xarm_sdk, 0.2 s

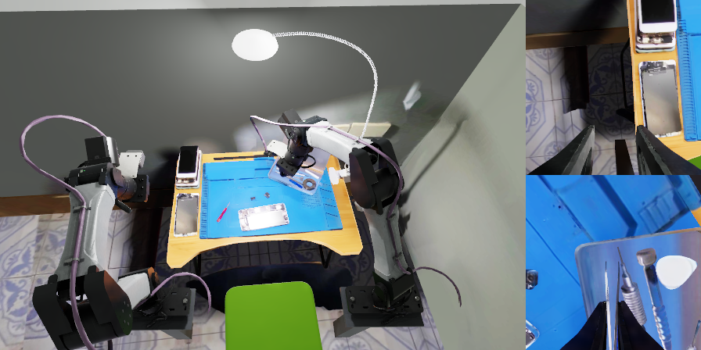R 402 -60 47, 6 23 -97, 83 -55 -8, 7. L 252 350 177, 45 -3 -89, -1 -100 2, 30. Camera -179 45 891, 56 -3 -83, -2 -100 3
right.set_servo_cartesian([401.8, -59.6, 46.8, -175.6, -13.2, 55.8])
right.set_gripper_position(69)
left.set_servo_cartesian([252.4, 350.1, 176.7, 178.4, -26.9, 0.2])
left.set_gripper_position(281)

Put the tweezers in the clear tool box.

right.set_servo_cartesian([399.8, -57.4, 36.2, -175.4, -13.2, 55.0])
right.set_gripper_position(20)
left.set_servo_cartesian([252.4, 350.0, 176.8, 178.4, -26.9, 0.2])
left.set_gripper_position(285)
